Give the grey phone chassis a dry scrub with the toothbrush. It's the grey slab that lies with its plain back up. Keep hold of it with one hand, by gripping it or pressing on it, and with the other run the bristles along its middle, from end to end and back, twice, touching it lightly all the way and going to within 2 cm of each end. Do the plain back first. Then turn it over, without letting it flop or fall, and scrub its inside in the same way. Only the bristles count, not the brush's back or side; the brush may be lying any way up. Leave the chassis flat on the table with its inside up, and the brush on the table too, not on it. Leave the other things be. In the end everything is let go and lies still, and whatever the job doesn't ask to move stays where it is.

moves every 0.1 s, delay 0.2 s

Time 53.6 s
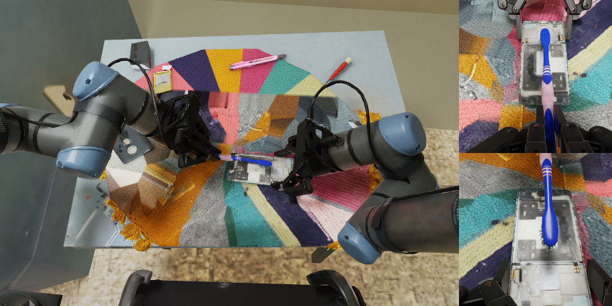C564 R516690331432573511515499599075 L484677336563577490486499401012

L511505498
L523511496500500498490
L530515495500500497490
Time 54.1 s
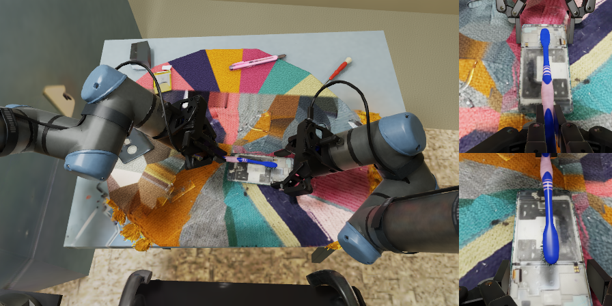C564 R516690331432573511515499599075 L489680335563577491486500401012

L512509498500500501490
L509508498500500502490
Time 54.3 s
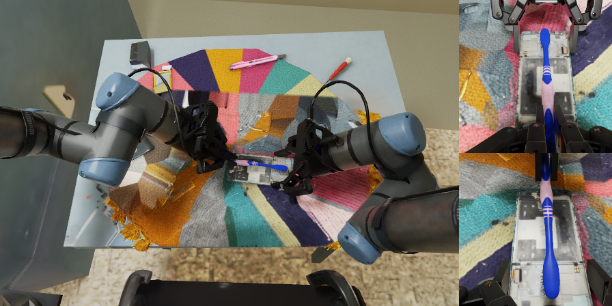C564 R516690331432573511515499599075 L494682334565576491486500401012

L505506499501500505490
L502504499501500506490
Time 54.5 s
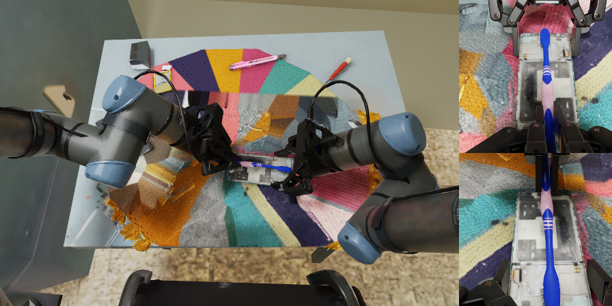C564 R516690331432573511515499599075 L496684334564576491486500401012

L496502500501500506490
L491500501500500504490
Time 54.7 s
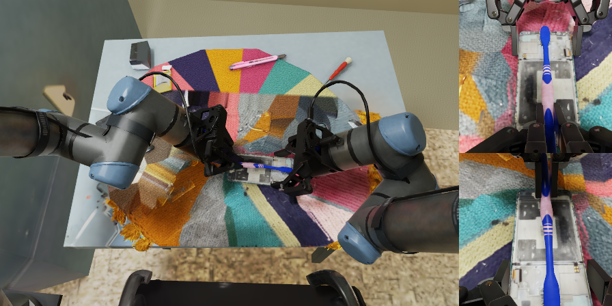C564 R516690331432573511515499599075 L497685334562578491486500401012

L479500503500501503490
L470501505500500503490
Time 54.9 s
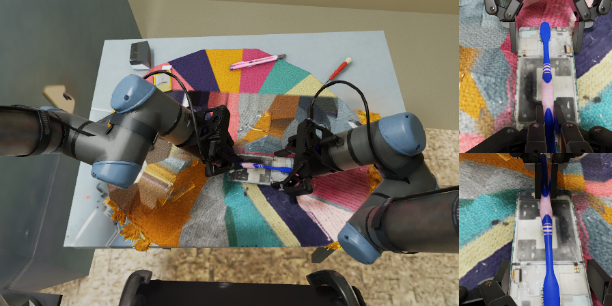C564 R516690331432573511515499599075 L496685334559580492486500401012

L458502506501500503490
L454502507
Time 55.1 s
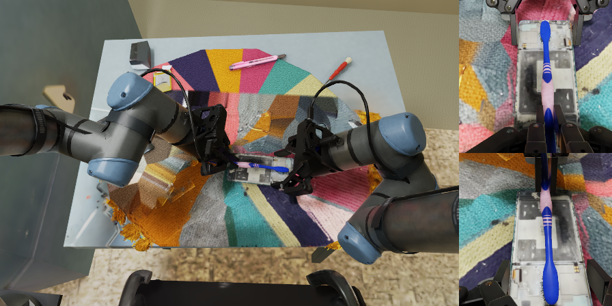C564 R516690331432573511515499599075 L493685334558581491486500401012

L450502507500500502490
L451501507500500502490
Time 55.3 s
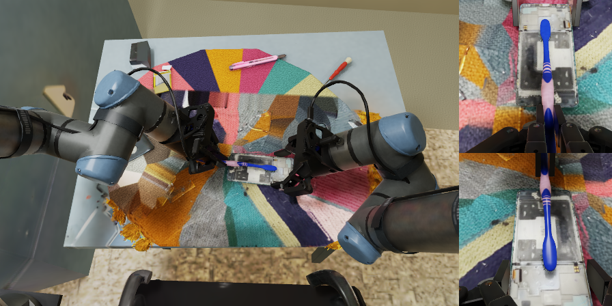C564 R516690331432573511515499599075 L485686336556582492486500401012

L456501506
L460501506501500502490
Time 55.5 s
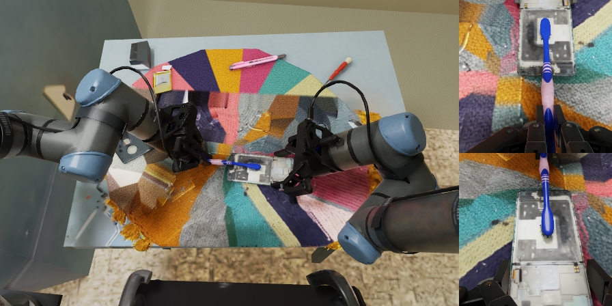C564 R516690331432573511515499599075 L476686337555583492486500401012

L472501504500500502490
L480501502500500503490
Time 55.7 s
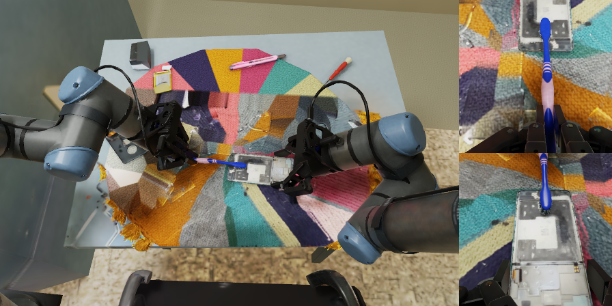C564 R516690331432573511515499599075 L468686338554584492486500401012

L496501500500500503490
L505500499501500503490
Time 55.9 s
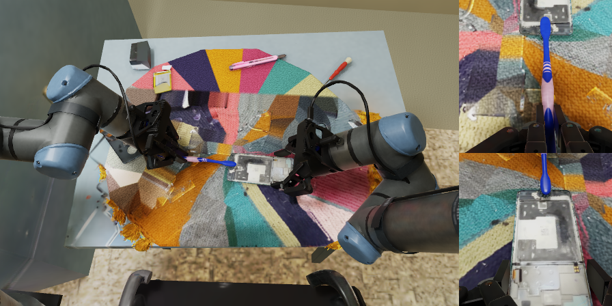C564 R516690331432573511515499599075 L463686339553584493486500401012

L521499497501500503490
L530500495500500503490
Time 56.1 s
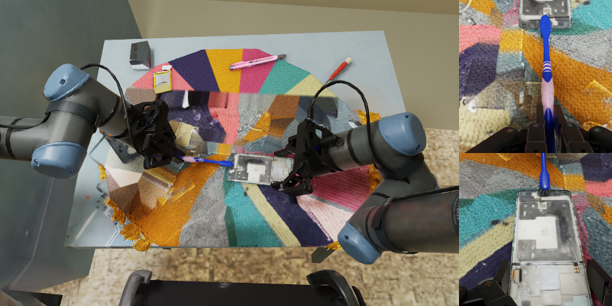C564 R516690331432573511515499599075 L462686339551586493486500401012

L542500494500500503490
L546500493500500503490
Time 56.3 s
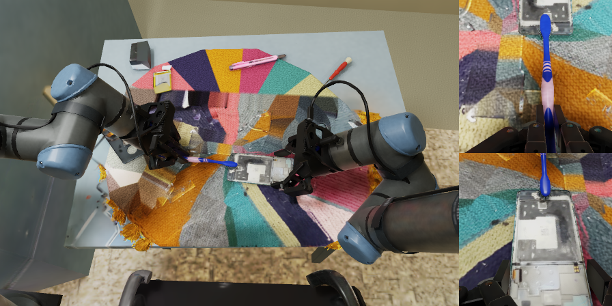C564 R516690331432573511515499599075 L466686338550586493486501401012

L550499492
L550500492500501502490
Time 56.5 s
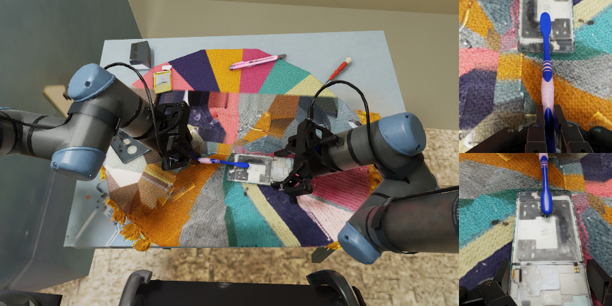C564 R516690331432573511515499599075 L473686337548587494486500401012

L545500493500501502490
L540500494
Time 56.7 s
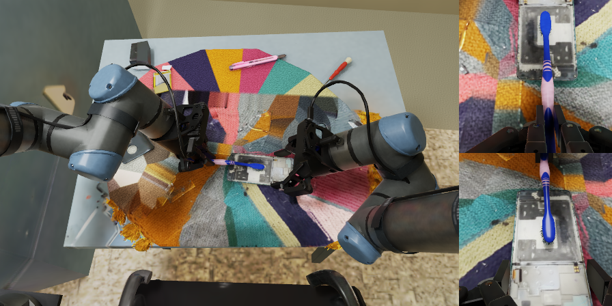C564 R516690331432573511515499599075 L482686336547588494486500401012

L528500495500500502490
L520501496500500503490
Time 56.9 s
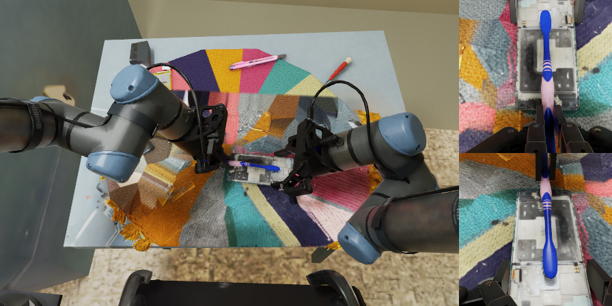C564 R516690331432573511515499599075 L490685335546589493485500401012

L504501499501500504490
L494502500500500503490
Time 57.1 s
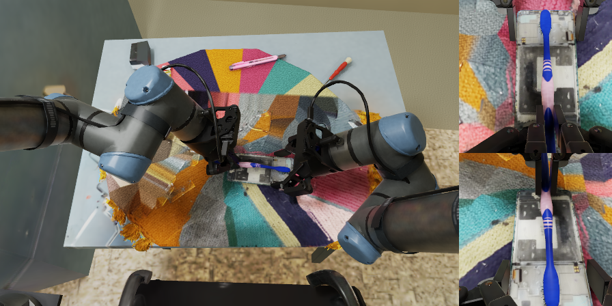C564 R516690331432573511515499599075 L495685334545589494485500401012

L478502503500500503490
L469502504500500503490
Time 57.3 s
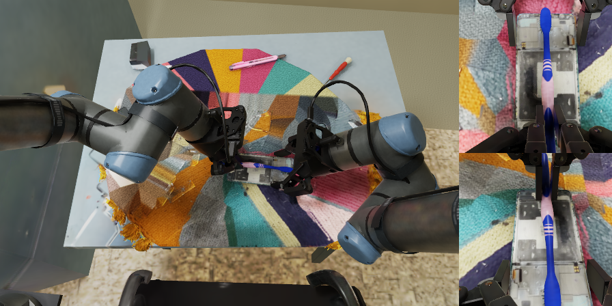C564 R516690331432573511515499599075 L496685334543590494485500401012

L458501506501500503490
L453501506501500503490
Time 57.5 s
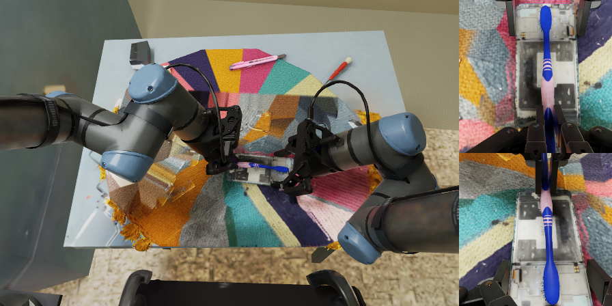C564 R516690331432573511515499599075 L492686334541591494486500401012

L450501507
L450502507500500502490
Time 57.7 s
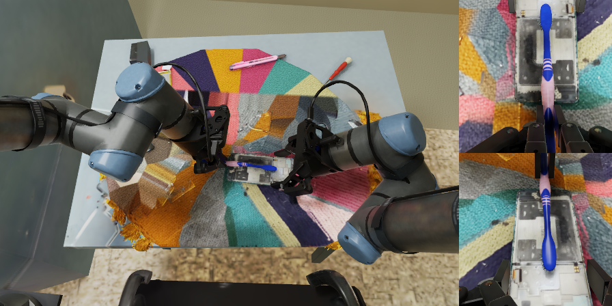C564 R516690331432573511515499599075 L485686336539592495486500401012

L455502507500500502490
L460501506
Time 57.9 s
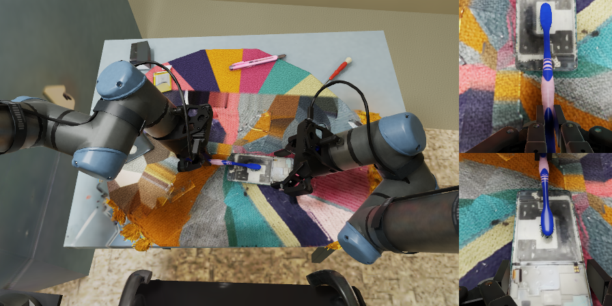C564 R516690331432573511515499599075 L476686337538592495486501401012

L472501504500500502490
L480501502500500502490
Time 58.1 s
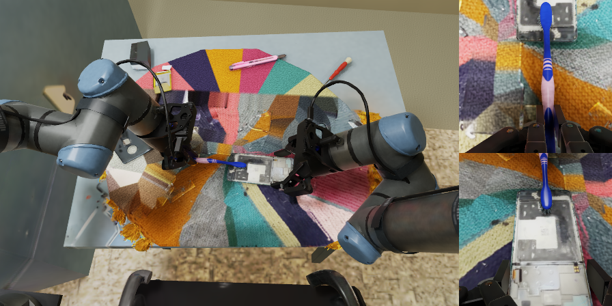C564 R516690331432573511515499599075 L468686338537593495486501401012

L496501500500500503490
L505501498500500504490
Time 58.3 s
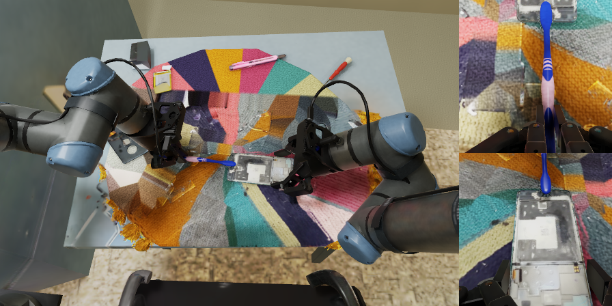C564 R516690331432573511515499599075 L463686339536593495486501401012

L522500496500500504490
L530500495500500504490
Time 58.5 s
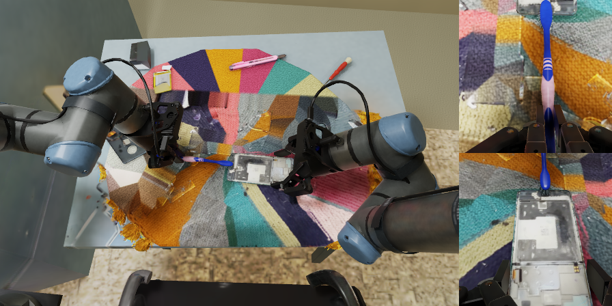C564 R516690331432573511515499599075 L462686339534594496486500401012

L542500493
L546500493501500502490
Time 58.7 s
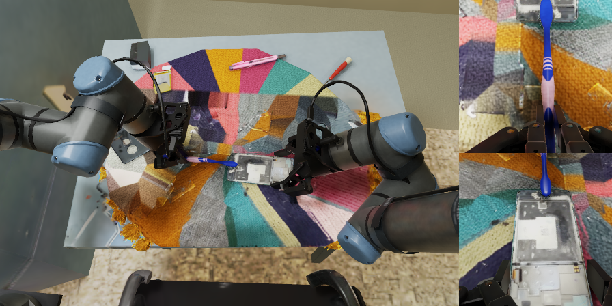C564 R516690331432573511515499599075 L466686339532595496486500401012

L550500492501500502490
L549499493
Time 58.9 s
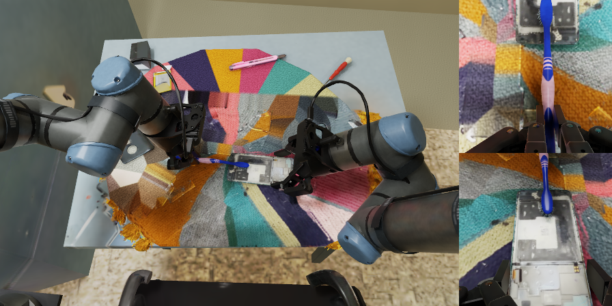C564 R516690331432573511515499599075 L473686337530595496486500401012

L544500493500500502490
L539500493
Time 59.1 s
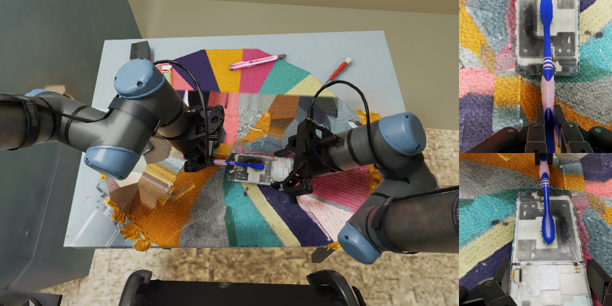C564 R516690331432573511515499599075 L482686336529596497486501401012

L527501495500500503490
L519501496
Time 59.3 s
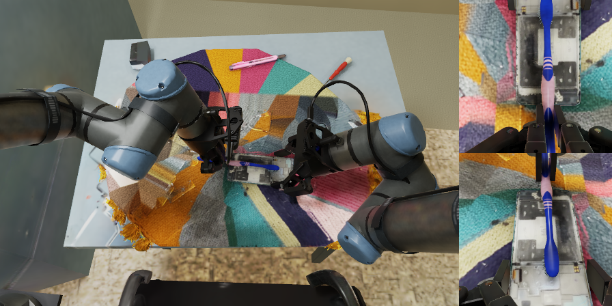C564 R516690331432573511515499599075 L490686335528596497486501401012

L508501498
L504501498
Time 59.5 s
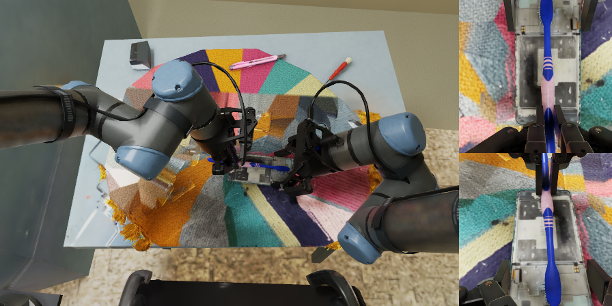C564 R516690331432573511515499599075 L495685334527596497486501401012

hold
hold
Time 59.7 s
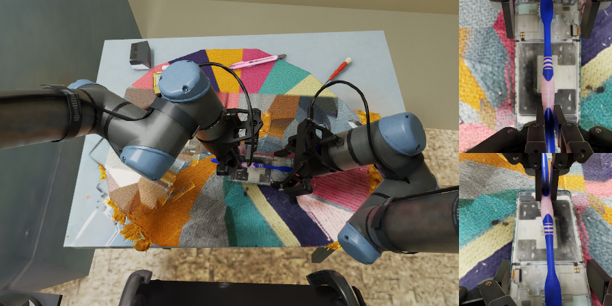C564 R516690331432573511515499599075 L496686334526596497486501401012

L494498501
L487495501
L475489500500501501490
L468486497
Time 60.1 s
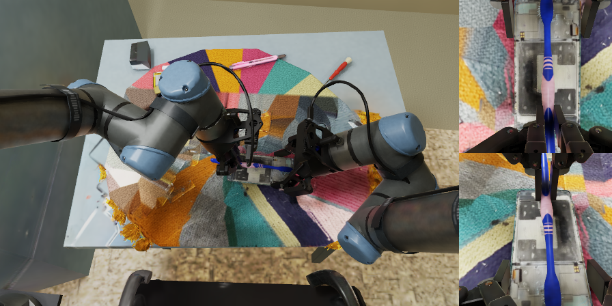C564 R516690331432573511515499599075 L496686334526597497486501401012

L459484482499505500490
L454484468499509498490
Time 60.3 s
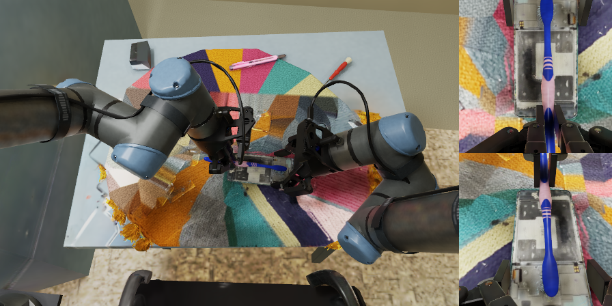C564 R516690331432573511515499599075 L491683334525597497485501401012

L468489455498513497490
L484495454498514497490
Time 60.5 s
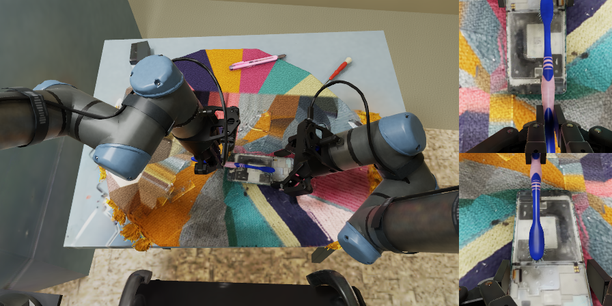C564 R516690331432573511515499599075 L483681331525597496482500402012

L512507460498514497490
L527515467499513497490
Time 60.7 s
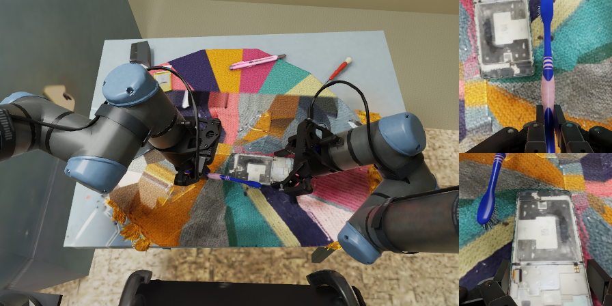C564 R516690331432573511515499599075 L477679323527596493474500403012

L527523481499508498490
L516524491500504499490
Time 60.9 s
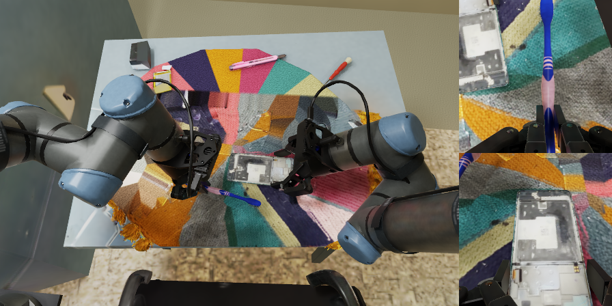C564 R516690331432573511515499599075 L479680316528595489466499406012

L505519498
L502514498
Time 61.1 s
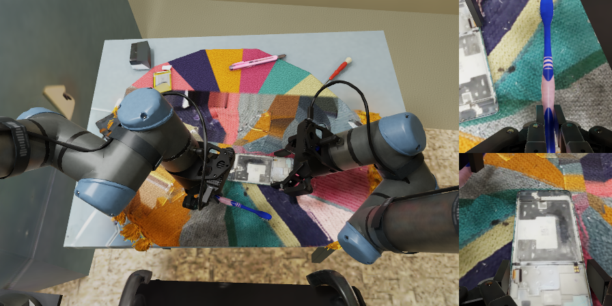C564 R516690331432573511515499599075 L484684312528595488461499408012

L500507499
L500504499
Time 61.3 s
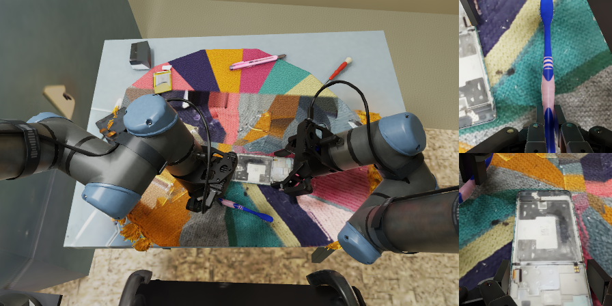C564 R516690331432573511515499599075 L485687312528595488461500408012

hold
hold
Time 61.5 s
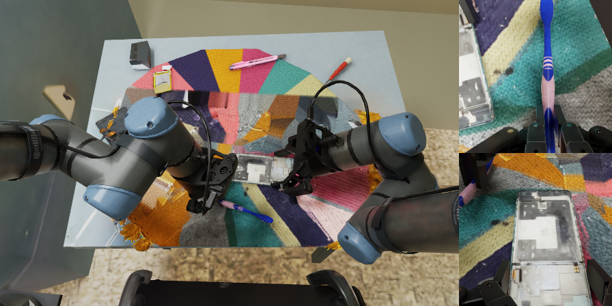C564 R516690331432573511515499599075 L485688312528595488461500408012

hold
R501500499500500500514 L500500500499500500538
R501499499500500500512 L499499500499500500538
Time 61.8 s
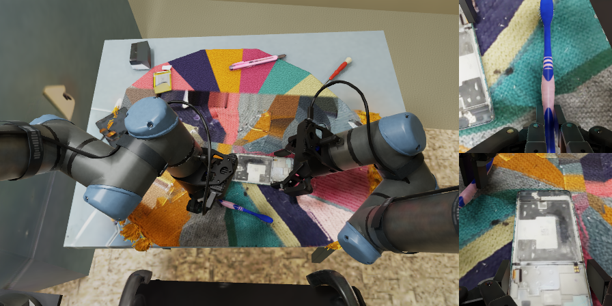C564 R516690331432573511515499599075 L485688312528595488461500408012

R501494500500500500512 L500494500500500500538
R499489500 L500489500500500500527
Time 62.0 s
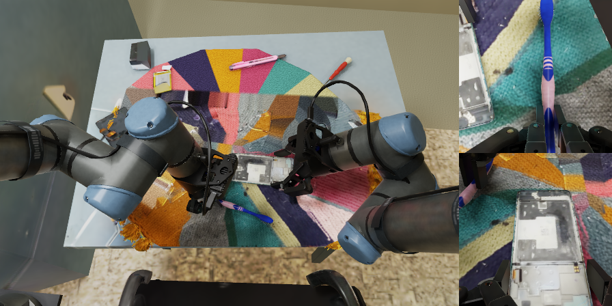C564 R516690331432573511515499599080 L485688312528595487461499408017

R504475500 L499473501500500500514
R509463499 L497461502
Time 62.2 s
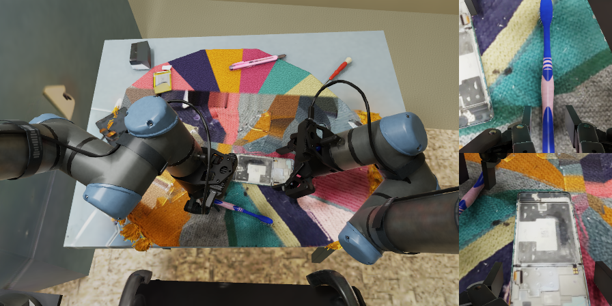C564 R516688331432573511515499599087 L485687312528595487461499408042

R518456498 L494452505
R523458496 L491453506
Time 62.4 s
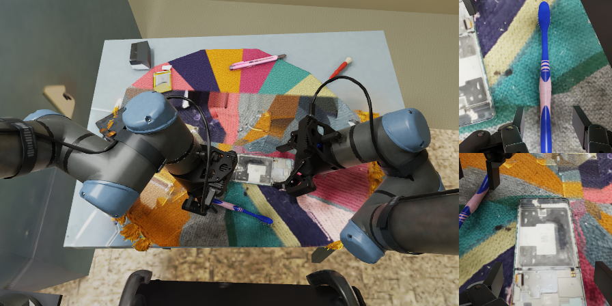C564 R516684331432573511515499599087 L484683312528595486461498408050

R520470497 L492464505
R513479498 L495475503
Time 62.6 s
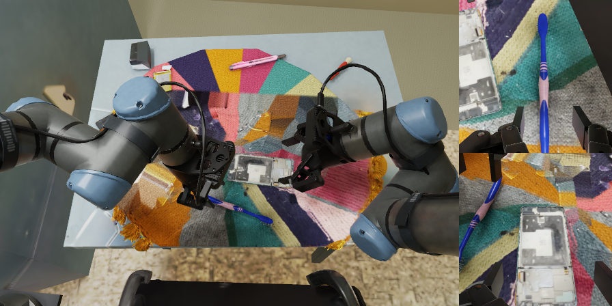C564 R520676331432573511515499599087 L483675312528595486461498408050

R505492500 L498489501
R503496500 L499494502
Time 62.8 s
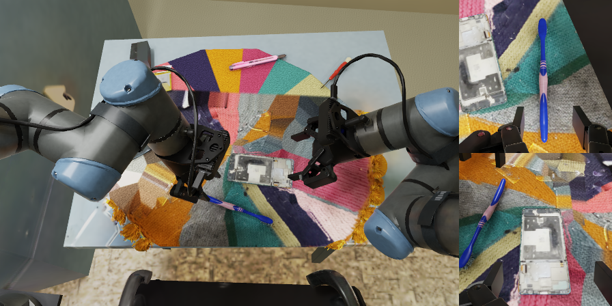C564 R523670330432572511515499599087 L482668313528595487461498408050

hold
hold
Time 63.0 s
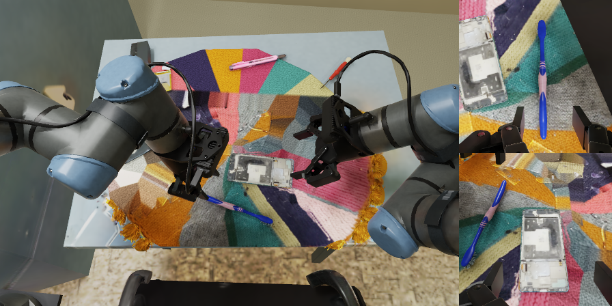C564 R524669330432572511515499599087 L481667313528595487461499408050

hold
hold
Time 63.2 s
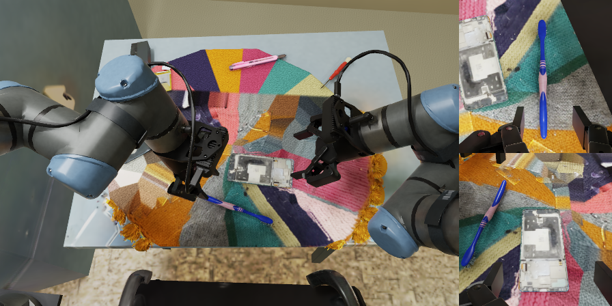C564 R524669330432573511515499599087 L481666313528595487461499408050

hold
hold
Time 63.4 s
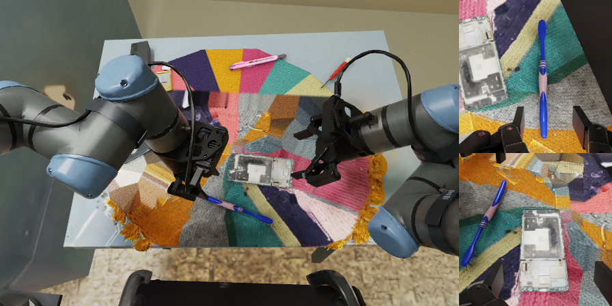C564 R524669330432573511515499599087 L481666313528595487461499408050

hold
hold
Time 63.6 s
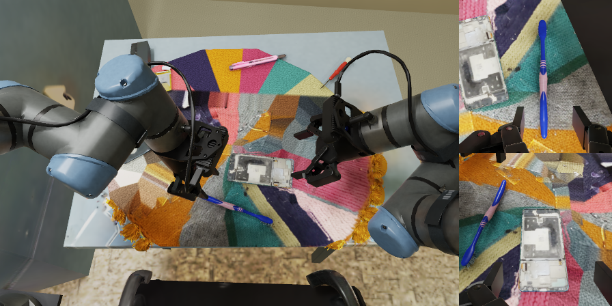C564 R524669330432573511515499599087 L481666313528595487461499408050

hold
hold
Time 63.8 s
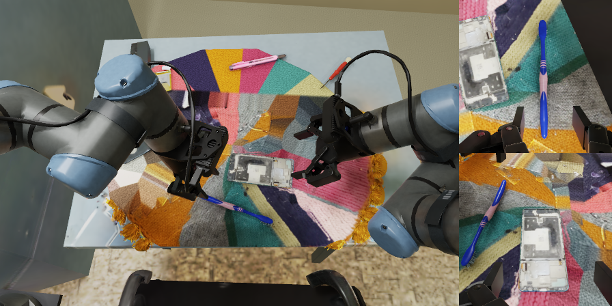C564 R524669330432573511515499599087 L481666314528595487461499408050

hold
hold
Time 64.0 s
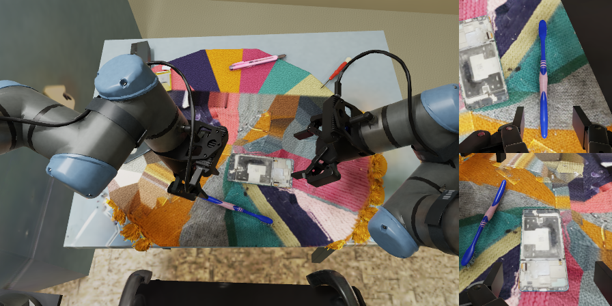C564 R524669330432573511515499599087 L481666314528595487461499408050

hold
hold
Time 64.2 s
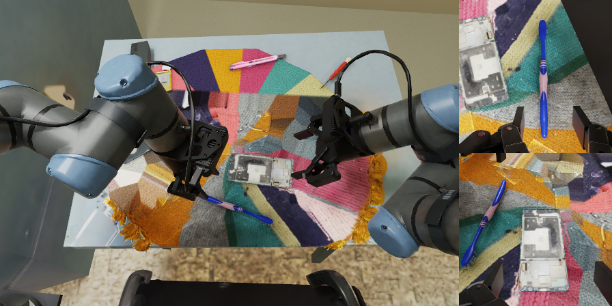C564 R524669330432573511515499599087 L481666314528595487461499408050

done
